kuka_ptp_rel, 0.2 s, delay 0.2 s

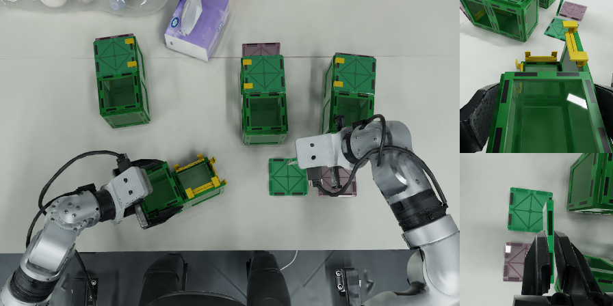R joints -72 -71 60 8 24 9 73, 304 -156 103, 4 44 -90, 98 16 13, 6. L joints -8 52 5 -39 -35 50 -45, 243 91 106, 39 -76 -52, -89 -46 1, 81. Camera 123 -20 860, 24 1 -97, 4 -100 0

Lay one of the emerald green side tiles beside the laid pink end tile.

R: PTP_REL {A1 8.48, A2 -4.59, A3 -0.92, A4 6.59, A5 0.15, A6 -14.56, A7 -7.77}
R: GRIP(0.0)
L: PTP_REL {A1 6.39, A2 -1.03, A3 13.74, A4 -0.80, A5 -2.86, A6 4.07, A7 -0.40}
L: GRIP(66.1)
